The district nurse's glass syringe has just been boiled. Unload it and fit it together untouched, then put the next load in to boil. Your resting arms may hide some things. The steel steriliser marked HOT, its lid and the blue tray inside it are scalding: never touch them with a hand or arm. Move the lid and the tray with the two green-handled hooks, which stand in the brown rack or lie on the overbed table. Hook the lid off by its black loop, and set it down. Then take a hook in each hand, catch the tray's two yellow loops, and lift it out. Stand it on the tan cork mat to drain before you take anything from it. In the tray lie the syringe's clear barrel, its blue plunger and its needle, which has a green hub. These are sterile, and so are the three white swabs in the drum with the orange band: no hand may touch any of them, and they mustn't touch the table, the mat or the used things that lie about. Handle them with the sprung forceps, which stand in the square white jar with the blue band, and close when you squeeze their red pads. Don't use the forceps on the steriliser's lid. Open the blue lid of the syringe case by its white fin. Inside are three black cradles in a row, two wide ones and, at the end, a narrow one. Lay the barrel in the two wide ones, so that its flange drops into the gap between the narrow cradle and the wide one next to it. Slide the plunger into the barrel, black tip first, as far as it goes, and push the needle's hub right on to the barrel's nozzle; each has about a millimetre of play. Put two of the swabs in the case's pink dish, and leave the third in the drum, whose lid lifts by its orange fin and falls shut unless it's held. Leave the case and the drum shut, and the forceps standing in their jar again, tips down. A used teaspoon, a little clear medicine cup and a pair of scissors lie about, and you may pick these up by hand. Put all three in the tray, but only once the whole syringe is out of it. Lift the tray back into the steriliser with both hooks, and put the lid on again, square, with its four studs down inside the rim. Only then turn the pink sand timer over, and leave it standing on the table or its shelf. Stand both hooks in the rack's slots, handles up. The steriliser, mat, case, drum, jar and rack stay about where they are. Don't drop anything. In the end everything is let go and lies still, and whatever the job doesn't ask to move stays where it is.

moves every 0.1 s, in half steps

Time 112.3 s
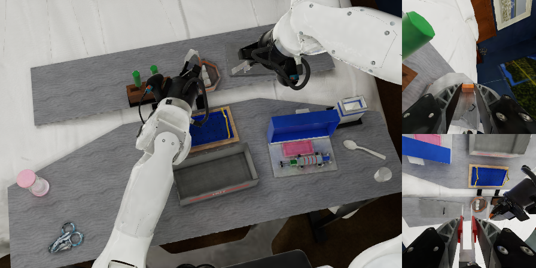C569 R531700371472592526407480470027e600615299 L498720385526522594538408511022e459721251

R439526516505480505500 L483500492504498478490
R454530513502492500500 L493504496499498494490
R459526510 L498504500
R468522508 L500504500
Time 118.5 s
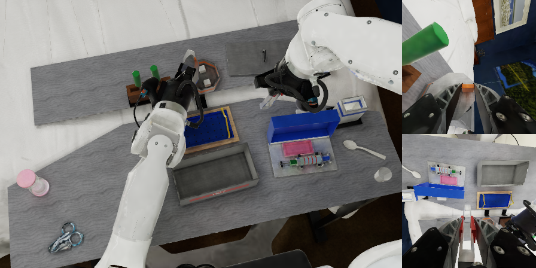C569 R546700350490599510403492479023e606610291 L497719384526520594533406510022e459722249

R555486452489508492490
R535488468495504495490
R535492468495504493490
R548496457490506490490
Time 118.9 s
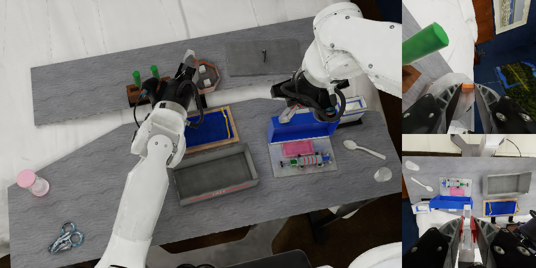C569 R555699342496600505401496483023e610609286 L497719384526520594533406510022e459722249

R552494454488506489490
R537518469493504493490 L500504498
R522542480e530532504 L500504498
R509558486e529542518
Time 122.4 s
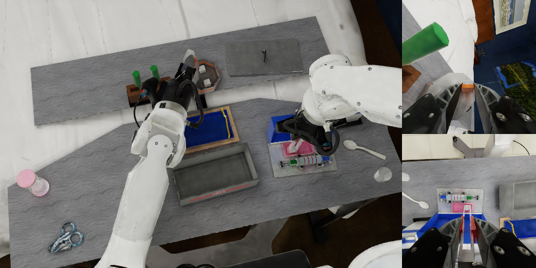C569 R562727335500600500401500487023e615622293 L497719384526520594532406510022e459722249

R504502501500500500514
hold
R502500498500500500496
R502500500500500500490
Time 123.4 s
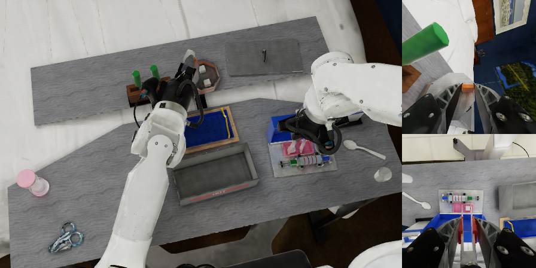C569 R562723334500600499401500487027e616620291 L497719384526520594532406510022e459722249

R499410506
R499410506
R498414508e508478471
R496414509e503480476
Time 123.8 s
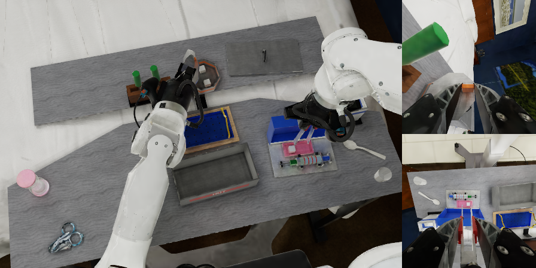C569 R562706334500600499401500487027e616615285 L497719384526520594532406510022e459722249

R475436530507498506500
R459456549512494509500
R470478535509494506500
R468492534507494506500
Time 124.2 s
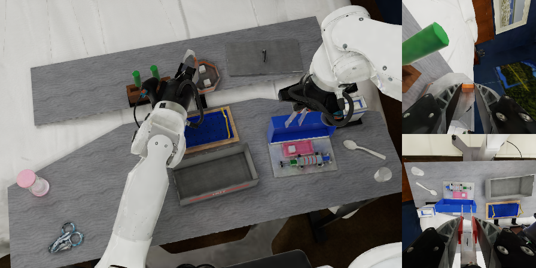C569 R556698342495600505401496484027e615614286 L497719384526520594532406510022e459722249

R455500548510494510500
R448502555512492511500e484520538
R467502532507496506500
R465502532505496507500
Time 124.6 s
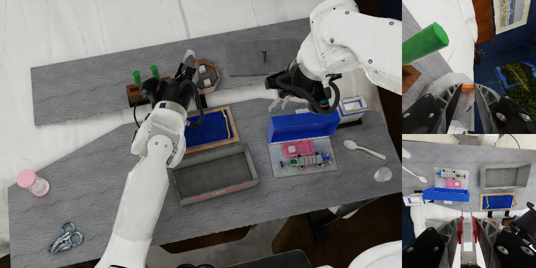C569 R549699350489599511402492480027e612616291 L497719384526520594532406510022e459722249

R453500548508494510500
R448502555510492510500
R467502532507494506500
R467502532507496506500
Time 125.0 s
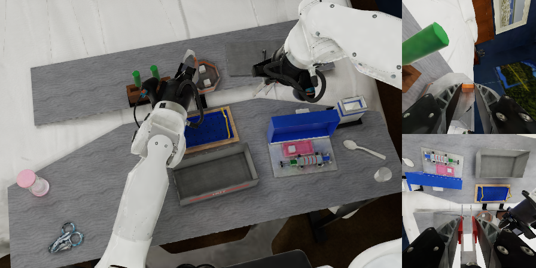C569 R541699359483597516404487475027e608618296 L497719384526520594532406510022e459722249

R453500548510494510500
R446502554512492511500
R466502534507496506500
R465504532507496506500
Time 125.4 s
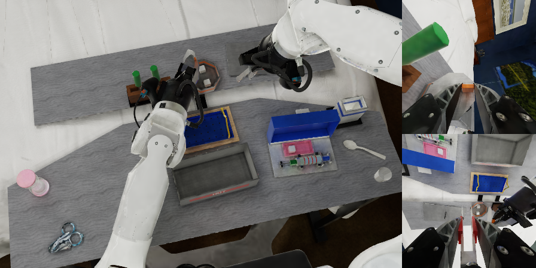C569 R533699368477595522406484471027e604621300 L497719384526520594532406510022e459722249

R452504545510494510500
R444506552510492510500
R449518540507494507500
R454526527e466524528
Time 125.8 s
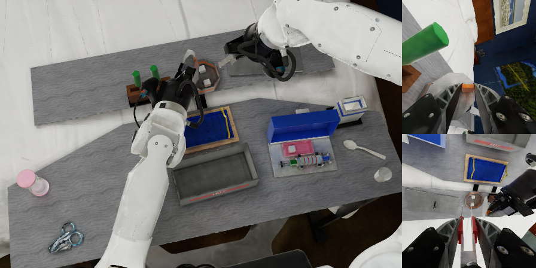C569 R524701377470592527408480466027e599624305 L497719384526520594532406510022e459722249

R460526516
R474514509
R478512506
R478512506
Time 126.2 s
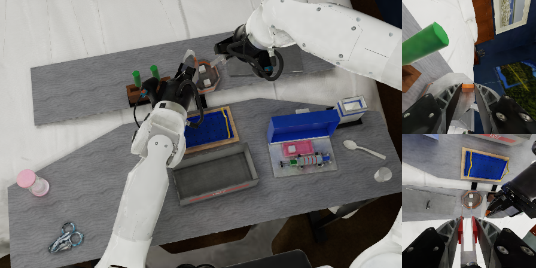C569 R519705379470592526408480466027e594627308 L497719384526520594532406510022e459722249

R479514504
R483512505
R485508505
R485508503
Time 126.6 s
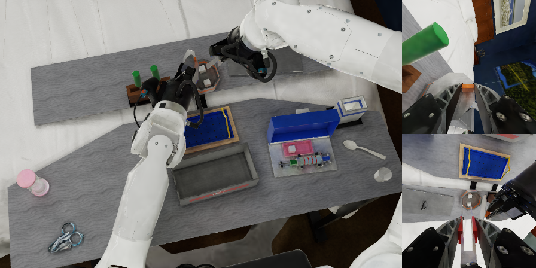C569 R517708380470592526408480466027e592628310 L497719384526520594532406510022e459722249

R483506503
R485506503
R485506503
R489502502
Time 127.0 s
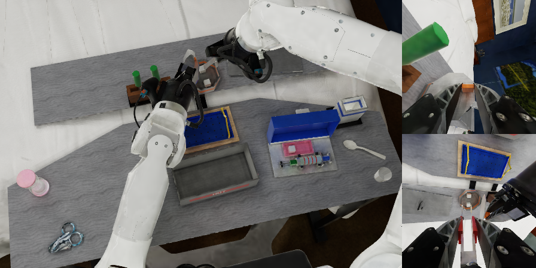C569 R515710380470592526408480466027e590629311 L497719384526520594532406510022e459722249

R492498500
R494496501
R494496501
R494496501
R496498499
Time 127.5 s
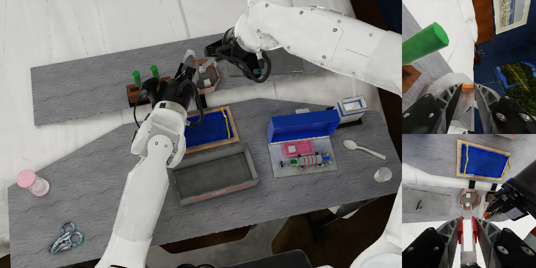C569 R515709380470592526408480466027e590629311 L497719384526520594532406510022e459722249

hold
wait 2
R493514505502498500500
R488526510
R488534510
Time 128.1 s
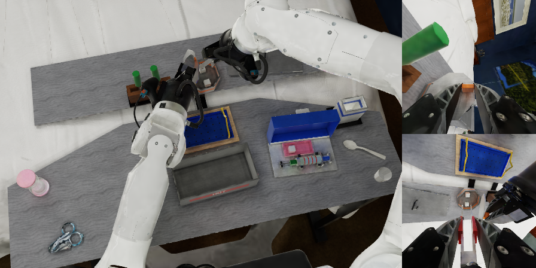C569 R513712381469591527409480465027e589631312 L497719384526520594532406510022e459722249

R490530510
R494524507
R497518505
R497516505
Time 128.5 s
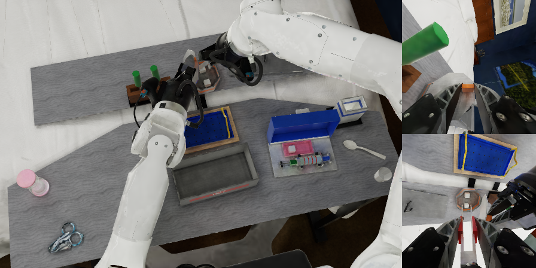C569 R511716383469591527409479465027e586633313 L497719384526520594532406510022e459722249

R497516505
R499514506
R499514506
R499512504
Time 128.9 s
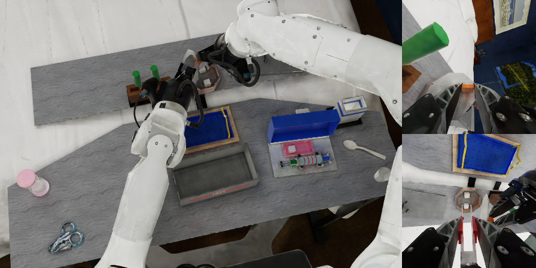C569 R510719383469591527409479465027e585635314 L497719384526520594532406510022e459722249

R502510502500500500487
R504508503500500500487
R505504503500500500492
R506506501500500498492
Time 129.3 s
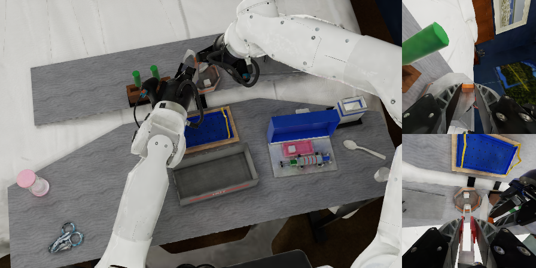C569 R510719383468591527409479464023e585635314 L497719384526520594532406510022e459722249

R506506501498502498492
R506506501
R506506501
R506506499
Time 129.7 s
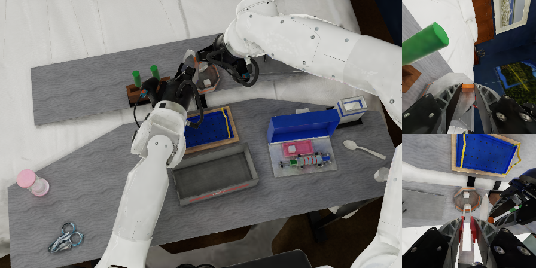C569 R510719384468591527409479465023e584635314 L497719384526520594532406510022e459722249

R506506499
R506504499
R506504499
R506506499
R510482500
R516458499
R520436494
R523426486
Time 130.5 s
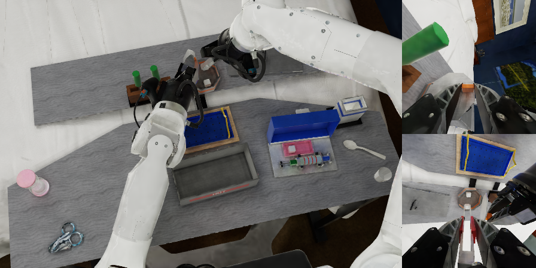C569 R514712382470592526408480465023e587631312 L497719384526520594532406510022e459722249

R517442489
R527458479500502500490
R543470462495504497490
R547472461493504494490
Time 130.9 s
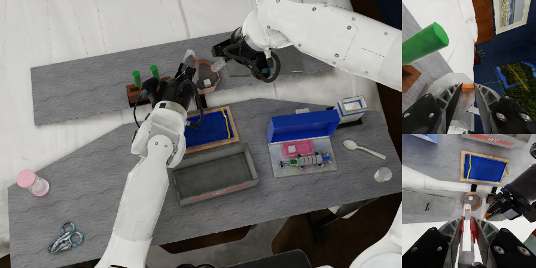C569 R520705376473593524407481467023e594626308 L497719384526520594532406510022e459722249

R549478461493504494490
R552484458493506494490
R558486455493506493490
R537486471495504495490
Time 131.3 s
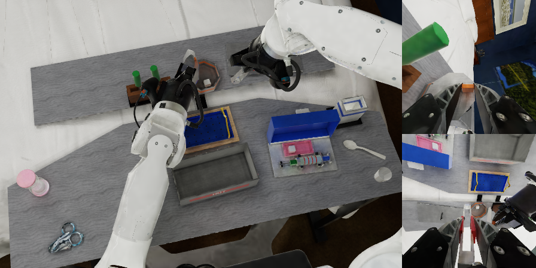C569 R531703368479596520405485472023e602622303 L497719384526520594532406510022e459722249

R535486470495504497490 L504506501496502509490
R547488461493504494490 L509508504494502519490
R556488455491506492490 L511508504493502523490
R535488470495504495490 L507506504495502515490
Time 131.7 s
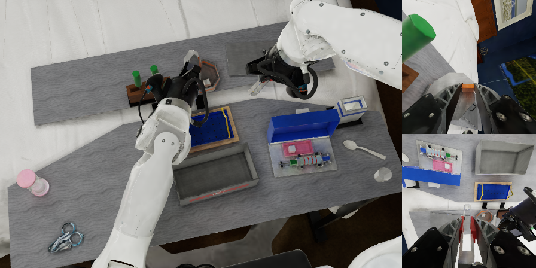C569 R540702360484598515404488476023e607620298 L499720385525526593543411513022e459721252

R535488470497504495490 L507508504495502515490
R547488459493504494490 L509510504494500521490
R555488452491506494490 L511510504493500523490
R535488470496504497490 L507508504495500515490
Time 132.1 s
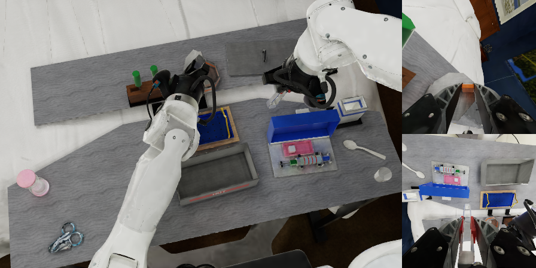C569 R549700353489599511403492479023e613619293 L501721385521532592554417516022e459720255

R535488470497504495490e529508477 L505508503495500515490
R547488461493506493490e534508472 L509510504494500521490
R551488453491506496490 L511512506493500523490
R535490470495502497490 L507508506495500515490
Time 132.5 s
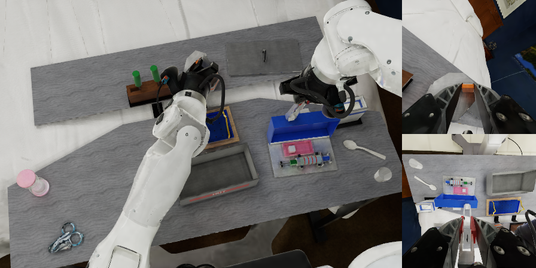C569 R558699345495600506402496483023e618620288 L503723386517538591564426519022e460718259

R535494470495504497490 L505510503494500517490
R545496458493506493490 L507512504493500523490
R550496457491506492490 L509512506491500523490
R532518472495504497490 L511516506490500529490e523488525
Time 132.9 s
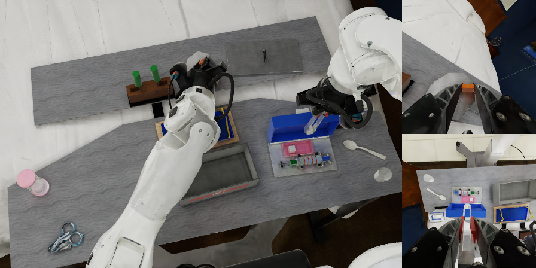C569 R567700338500600501401500487023e623621283 L505725387510545589575438523022e462716264

R518542483 L513520507489500534490e529486528
R507564487 L513520507489500534490
R499568494 L511520504491500533490
R497548495 L505514503494500521490
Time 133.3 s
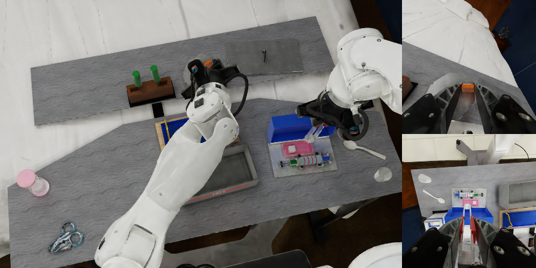C569 R569711336501600501401501487023e625626284 L508729387499552585587458526022e467713269

R497540495 L504512503494500517490
R496538499 L504512503494500519490
R496538497 L504512503494500519490
R495530497 L504510503495500515490
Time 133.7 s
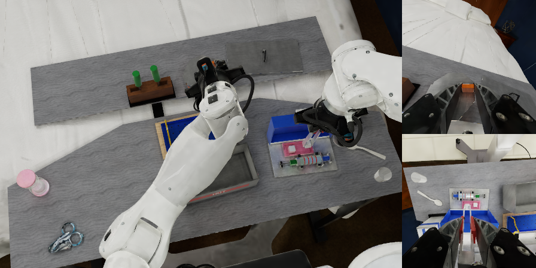C569 R570719336501600500401501487023e625629286 L509731388492555583591470528022e469711272

R494516499 L502506502498500508490
R494504499 L502510502495500515490
R496498501 L504514503494500521490
R495496503 L504514503494500521490
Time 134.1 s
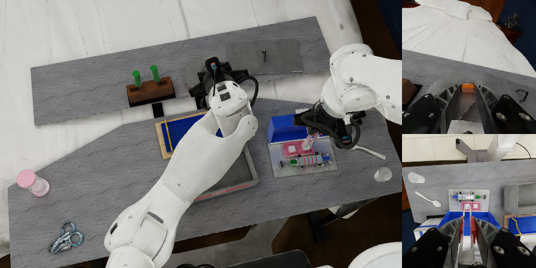C569 R570720336501600500401501487023e625629286 L509733388486556581594482529022e472709274

R496496501 L502508502496500511490
R496496501 L502508502496500511490
R498498502 L502510502495502515490
L504512503494502517490
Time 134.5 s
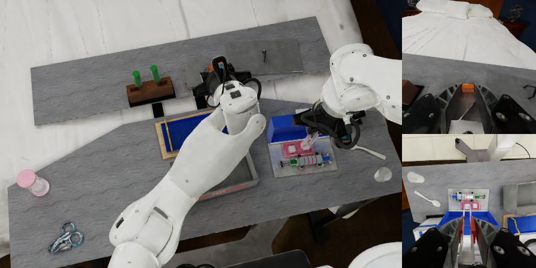C569 R569720336500600500401500487023e625630286 L510735388480558579595493529022e475707276

L504510503496500518490e525492507
L502506502498500510514
L502500502500500502506
L502498502
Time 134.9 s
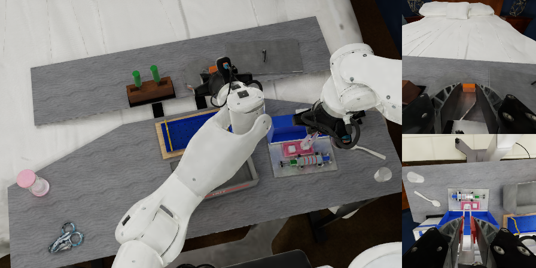C569 R569720336500600500401500487023e625630286 L509737388476558578595500530029e477706277

L504494503
L505494503
L505494503
L504494503
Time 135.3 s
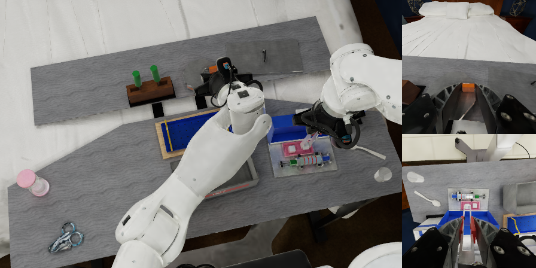C569 R569720336500600500401500487023e625630286 L510737388476558578595500530028e478706277

L502494502500502500515
L502496502500500500515
L500498502500500500509
hold
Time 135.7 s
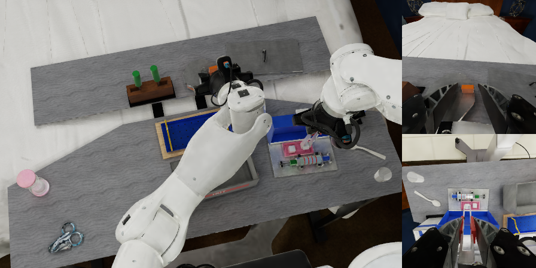C569 R569720336500600500401500487023e625630286 L510737388476557578596500530042e478706277

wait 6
R500512500 L503484474
R500526500 L508468451
R502528498 L494470442502510502500
R502522498 L473476441501518504500
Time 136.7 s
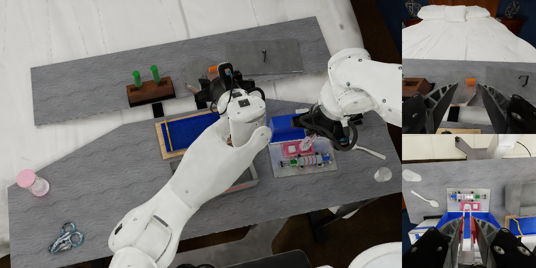C569 R569724336500600501401500487023e625631287 L509731379479557580597502524042e472710272

R502516498 L463486450501516506500e447538448
R500514498 L465486454503518505500e448532446
R500514498 L453490451503520505500
R500516498 L443488451503522507500
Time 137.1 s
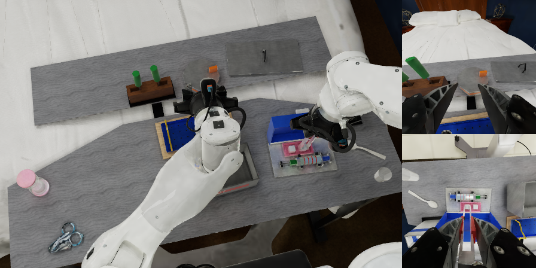C569 R569726336500600501401500487023e625632288 L500728370488555583599506510042e458716262

R500512498 L464492466501516504500
R500506498498500500514 L464492466501514504500
R502504498 L458490457503520505500
R503504496 L443488451503522507500
